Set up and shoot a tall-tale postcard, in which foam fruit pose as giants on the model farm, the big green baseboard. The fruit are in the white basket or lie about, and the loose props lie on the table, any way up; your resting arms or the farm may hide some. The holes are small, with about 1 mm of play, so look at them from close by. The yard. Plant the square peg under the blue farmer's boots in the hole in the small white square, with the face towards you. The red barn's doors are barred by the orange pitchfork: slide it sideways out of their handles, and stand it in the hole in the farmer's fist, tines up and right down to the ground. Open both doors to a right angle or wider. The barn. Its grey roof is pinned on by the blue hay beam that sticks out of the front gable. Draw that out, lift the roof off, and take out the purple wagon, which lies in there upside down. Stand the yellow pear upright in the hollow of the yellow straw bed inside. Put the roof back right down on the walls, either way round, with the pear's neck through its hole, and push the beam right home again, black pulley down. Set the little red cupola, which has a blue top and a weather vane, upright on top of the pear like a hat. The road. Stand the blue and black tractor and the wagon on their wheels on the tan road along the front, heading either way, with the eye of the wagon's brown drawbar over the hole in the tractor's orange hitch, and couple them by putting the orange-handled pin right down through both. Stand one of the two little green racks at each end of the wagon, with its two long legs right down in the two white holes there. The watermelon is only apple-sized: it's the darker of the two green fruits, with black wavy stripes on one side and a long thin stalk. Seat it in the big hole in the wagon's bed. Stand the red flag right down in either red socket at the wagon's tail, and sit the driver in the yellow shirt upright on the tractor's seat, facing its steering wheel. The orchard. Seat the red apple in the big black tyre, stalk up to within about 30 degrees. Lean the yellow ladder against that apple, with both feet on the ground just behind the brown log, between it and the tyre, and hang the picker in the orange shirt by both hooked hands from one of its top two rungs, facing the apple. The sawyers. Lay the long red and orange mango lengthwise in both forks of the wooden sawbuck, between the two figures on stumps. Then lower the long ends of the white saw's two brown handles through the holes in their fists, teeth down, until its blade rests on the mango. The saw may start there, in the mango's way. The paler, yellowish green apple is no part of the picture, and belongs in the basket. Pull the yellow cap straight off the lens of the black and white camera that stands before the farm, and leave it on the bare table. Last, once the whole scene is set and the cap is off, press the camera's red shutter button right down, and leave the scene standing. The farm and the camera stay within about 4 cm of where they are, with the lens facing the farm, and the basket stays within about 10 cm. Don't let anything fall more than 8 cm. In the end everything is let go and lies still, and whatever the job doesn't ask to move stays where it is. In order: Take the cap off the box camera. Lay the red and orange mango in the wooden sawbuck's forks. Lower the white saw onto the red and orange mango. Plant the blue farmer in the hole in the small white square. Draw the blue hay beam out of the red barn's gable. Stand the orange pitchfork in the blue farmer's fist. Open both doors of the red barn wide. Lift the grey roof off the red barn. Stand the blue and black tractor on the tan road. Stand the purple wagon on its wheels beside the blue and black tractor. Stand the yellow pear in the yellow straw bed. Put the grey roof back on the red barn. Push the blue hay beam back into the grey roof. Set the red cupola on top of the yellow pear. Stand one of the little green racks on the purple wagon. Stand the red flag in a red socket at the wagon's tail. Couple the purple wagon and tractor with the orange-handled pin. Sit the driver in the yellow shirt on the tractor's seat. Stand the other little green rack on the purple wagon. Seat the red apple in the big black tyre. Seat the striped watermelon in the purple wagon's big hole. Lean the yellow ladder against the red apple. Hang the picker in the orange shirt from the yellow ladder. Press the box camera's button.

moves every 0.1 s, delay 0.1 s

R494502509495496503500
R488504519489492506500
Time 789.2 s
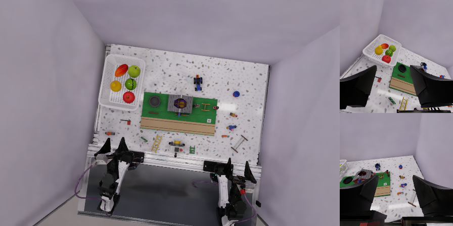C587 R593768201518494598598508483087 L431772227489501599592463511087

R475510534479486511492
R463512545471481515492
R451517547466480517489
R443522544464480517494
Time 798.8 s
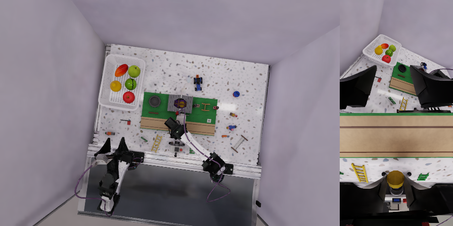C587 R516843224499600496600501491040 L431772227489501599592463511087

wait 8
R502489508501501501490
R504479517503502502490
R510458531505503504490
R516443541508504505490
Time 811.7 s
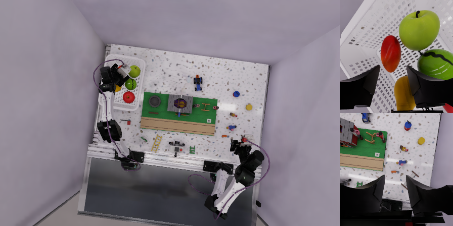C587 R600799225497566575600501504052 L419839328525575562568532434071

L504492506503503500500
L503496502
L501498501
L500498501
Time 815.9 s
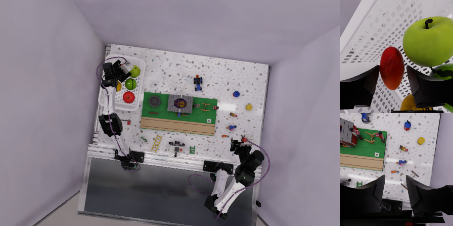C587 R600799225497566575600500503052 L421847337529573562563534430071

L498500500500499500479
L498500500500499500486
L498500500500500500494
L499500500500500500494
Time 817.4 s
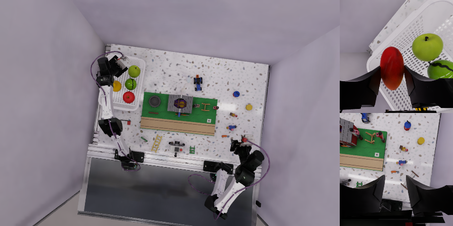C587 R600799225497566575600500503052 L420824340529571565563537432056

L502481487496500499500
L502489488495500499500
L502492491496500499500
L502495493497500499500
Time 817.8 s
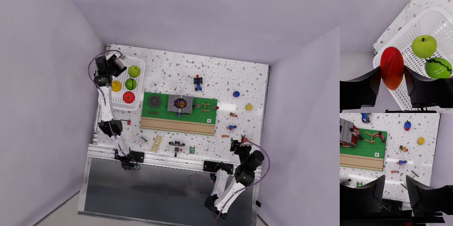C587 R600799225497566575600500503052 L421817338529571564563536432056

L501502494497500499500
L502506494496500499500
L502506494496500499500
L501506494496500499500
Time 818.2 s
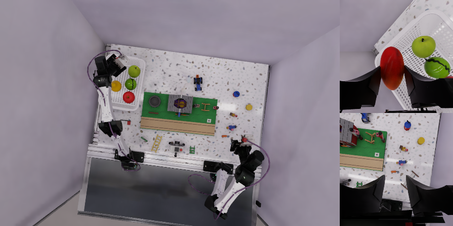C587 R600799225497566575600500503052 L421815338529571564564536432056

L501504496
L500503498
hold
hold
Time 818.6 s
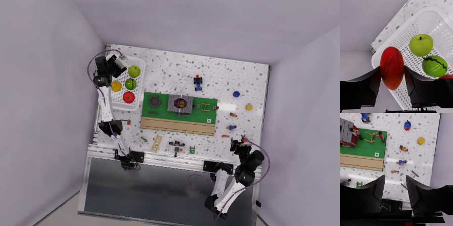C587 R600799225497566575600500503052 L421817336529573562564533431056

L501497501
L500497501
L501497501
L500498501
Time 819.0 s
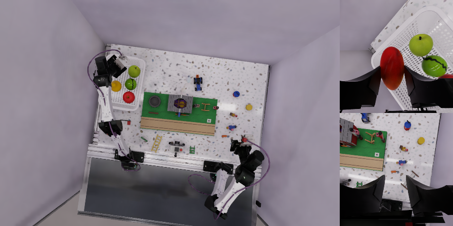C587 R600799225497566575600500503052 L421817336529573562564533431056

L500498501
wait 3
L513498501
L526496502501499500500
L548493502502497500500
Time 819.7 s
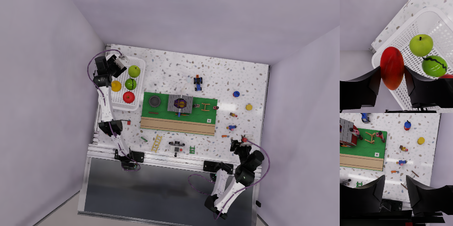C587 R600799225497566575600500503052 L421817337529573562564533431056

L569489502503496501500
L584483497505494500500
L586471494509492500500
L579462490512490498500
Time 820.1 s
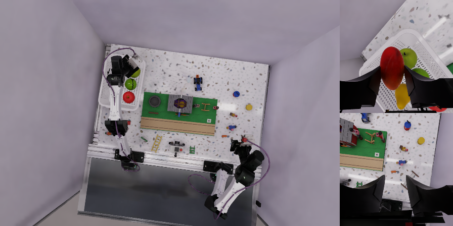C587 R600799225497566575600500503052 L442821336529575559565530430056

L571459489514488496500
L565475488512487495500
L564493486509487495500
L556521487505488497500
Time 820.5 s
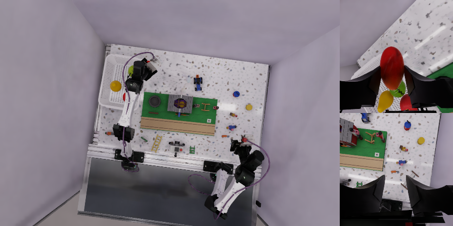C587 R600799225497566575600500503052 L468816331527571565569533435056

L548539488502489498500
L536546488501490499500
L526546491500490500500
L518543494501492500500
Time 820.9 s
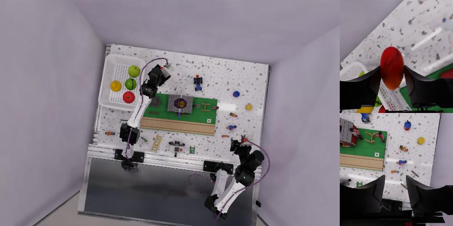C587 R600799225497566575600500503052 L485827325525572565573530438056

L513542496501493501500
L507536497501495501500
L503529500502496501500
L501521502503497501500
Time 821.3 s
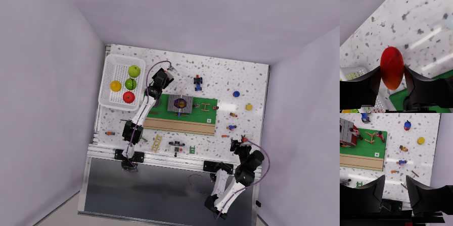C587 R600799225497566575600500503052 L489839323522573564575529441056

L500516502503498501500
L500512501503498501500
L500511500502498501500
L500510499
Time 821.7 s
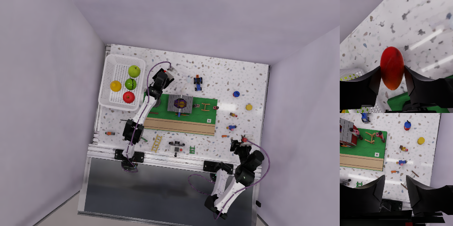C587 R600799225497566575600500503052 L489841324522572565576529442056

L499509499
L499510498
L499510498
L499509498
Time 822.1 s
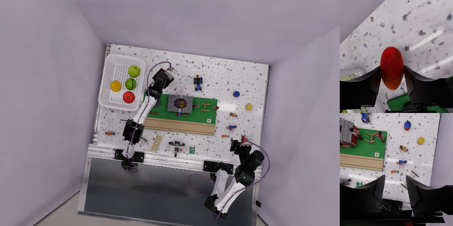C587 R600799225497566575600500503052 L489842324522572566577529443056

L500506498
hold
hold
L500498501
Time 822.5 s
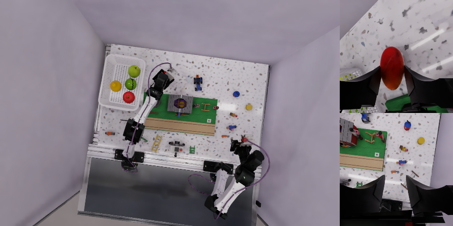C587 R600799225497566575600500503052 L489844323520572566576531443056

L500498500
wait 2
L501503499
L501508498
L501510497
L502511498500499500500
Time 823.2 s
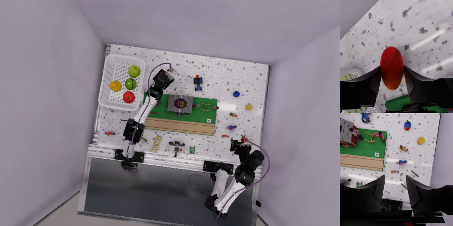C587 R600799225497566575600500503052 L489845323520572567577531444056

L502508499
L502507501
L501508501
L500509500
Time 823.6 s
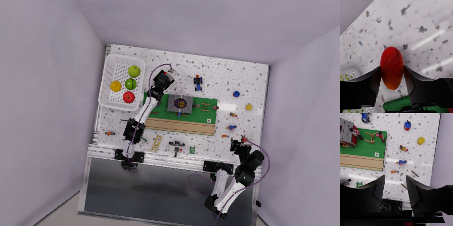C587 R600799225497566575600500503052 L489847323520571567577531444056

L500508500
L500506500
L500505500
L500504500
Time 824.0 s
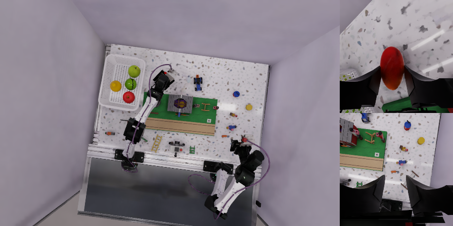C587 R600799225497566575600500503052 L489848323520571567577531444056

L500504500499500500529
L500504499499500500529
L500504499499500500523
L500502499
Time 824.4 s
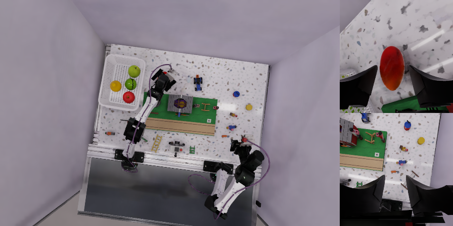C587 R600799225497566575600500503052 L489849323520572567577531444083

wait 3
L499498494499500501500
L497495488
L497485484
L498474482
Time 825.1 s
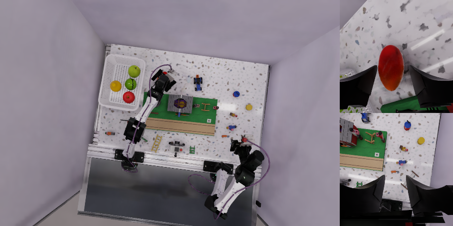C587 R600799225497566575600500503052 L489850322519572567577531445084

L498468482
L499462485501501500500
L498462489
L497466491
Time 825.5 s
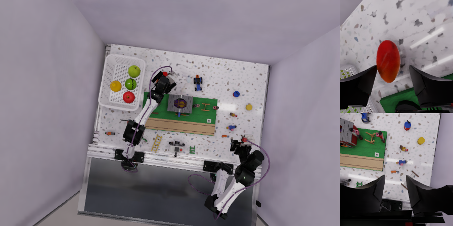C587 R600799225497566575600500503052 L489846318519573565577530443084

L497474493
L497481494
L497484494
L497483495
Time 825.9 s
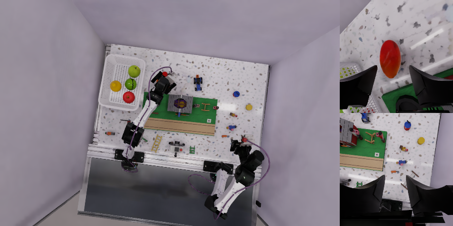C587 R600799225497566575600500503052 L489843317520572566577531443084

L497483496
L498483497
L499486498
L500493499
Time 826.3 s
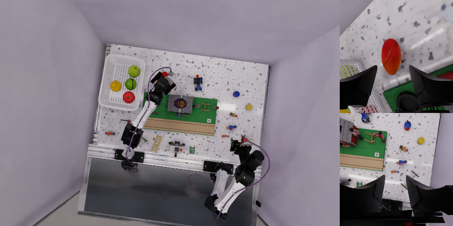C587 R600799225497566575600500503052 L489840316520572567577531444084

hold
L500506500
L500506500
L500505500
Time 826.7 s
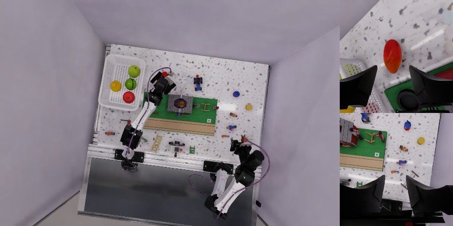C587 R600799225497566575600500503052 L489837316520571567577531444084

L500505501
L500505501
L500505501
L500505501
L500504501
L500504501
L500506504503501494500
L500508508507501488500
L497509509513504479500
L496500512520505472500
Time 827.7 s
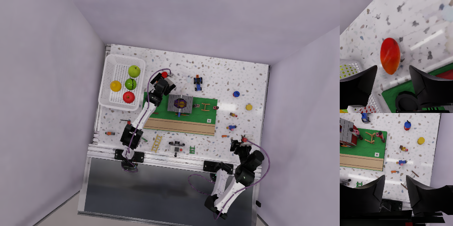C587 R600799225497566575600500503052 L489843314522571567577529443084

L495480515525506470500
L499461518528506471500
L503460513524507477500
L505459510522507481500
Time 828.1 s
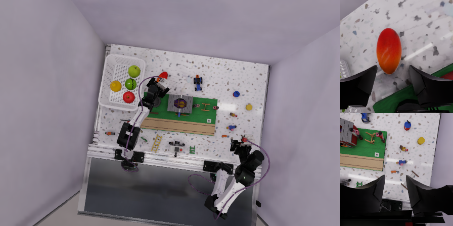C587 R600799225497566575600500503052 L484851313537557574581519445084

L505459508518506486500
L504458508517505488500
L504459509514504490500
L503463509512503492500
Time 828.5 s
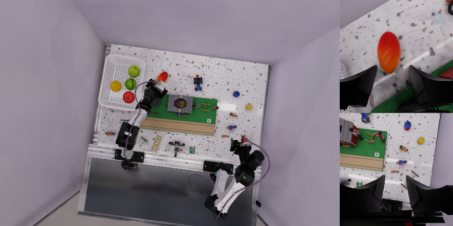C587 R600799225497566575600500503052 L484849313545545577581517443084

L502467508509502494500
L501471506508502495500
L500473505507502496500
L500475505506501496500
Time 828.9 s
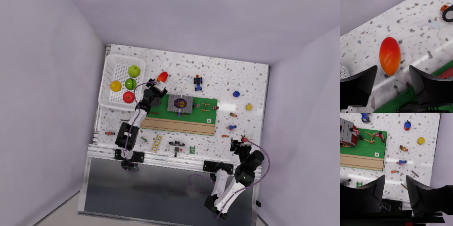C587 R600799225497566575600500503052 L485846314547541578580516443084

L500483504505501497500
L501493502
L501503500
L500507499
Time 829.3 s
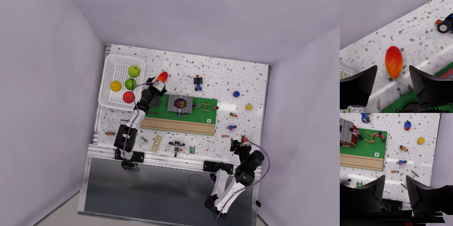C587 R600799225497566575600500503052 L485839316550533580580517443084

L499507499
L499507499
L499507499
L499507499
L499507499
L499506499
L499506499
L501508506499496501500
L502509512500494500500
L505513516500494500500
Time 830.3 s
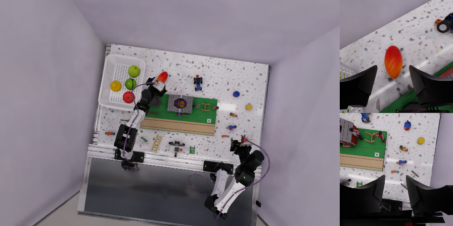C587 R600799225497566575600500503052 L485840315549534580581517443084

L507509519502495500500
L510499521504497499500
L512491520506499498500
L513489517506500498500
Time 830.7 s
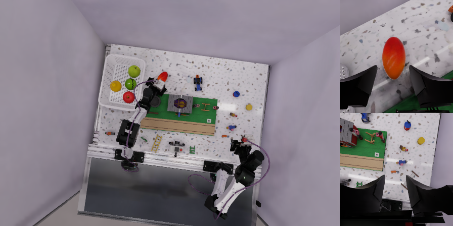C587 R600799225497566575600500503052 L484849317545540580583515446084

L513489515506500498500
L512491514505500499500
L513491515505500499500
L513491515505500499500
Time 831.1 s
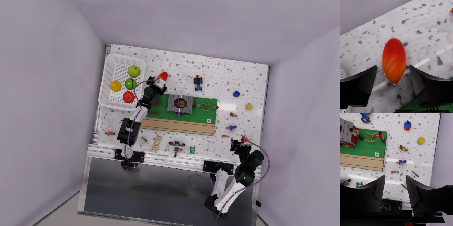C587 R600799225497566575600500503052 L485851319545539581583516446084

L512492513504500499500
L511492510504500499500
L510492508503500500500
L509492507
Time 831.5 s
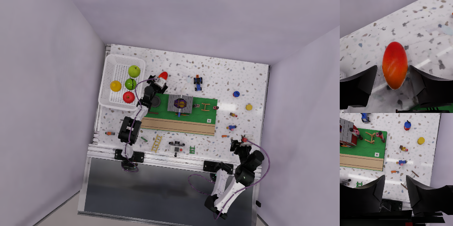C587 R600799225497566575600500503052 L486851321545537581583516447084

L509492507
L509492507
L508492506
L505494504
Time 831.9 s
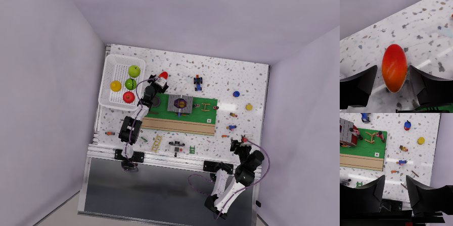C587 R600799225497566575600500503052 L487850322545536582583516447084

L501497502
hold
L498501500
hold
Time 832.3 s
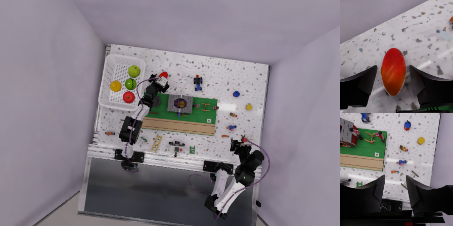C587 R600799225497566575600500503052 L488849323545535582583517447084

hold
hold
hold
L499499500501500500466
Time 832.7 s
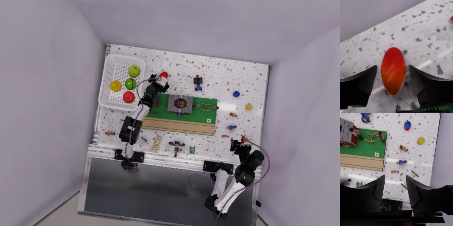C587 R600799225497566575600500503052 L488849323545536582583517447084

L499499500501500500466
L499499500501500500475
L499499500500500500493
L499499500500500500493
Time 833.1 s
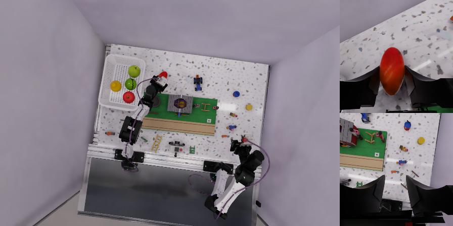C587 R600799225497566575600500503052 L488849323545536582583517447057

L499499500501500500494
L500490500500500500504
L500481500
L500473500
L500465500
L500461501
